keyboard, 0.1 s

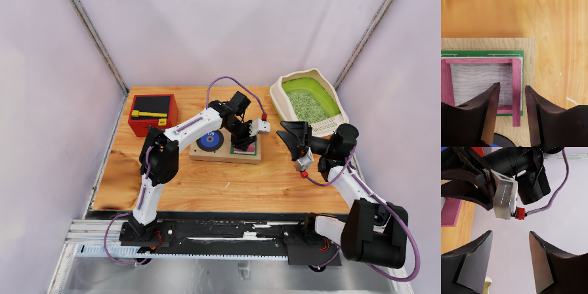R 202 596 416, -96 0 27, 0 -100 2, 46. L 93 742 442, 62 78 -8, -10 -3 -100, 34. Camera 854, -1 86 50, 100 2 0

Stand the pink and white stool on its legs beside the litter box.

R> x1 L> f1
